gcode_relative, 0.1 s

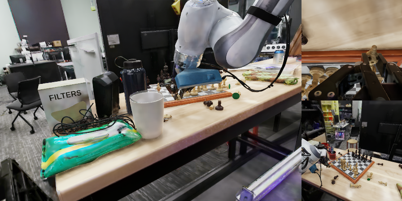R 426 165 59, 47 -16 -87, 34 94 0, 20. Camera -68 576 266, 82 -47 -32, -52 -85 -8

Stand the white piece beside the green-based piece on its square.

G91 G1 X-0.3 Y0.0 Z0.1 A0.0 B0.0 C0.0 S0.2
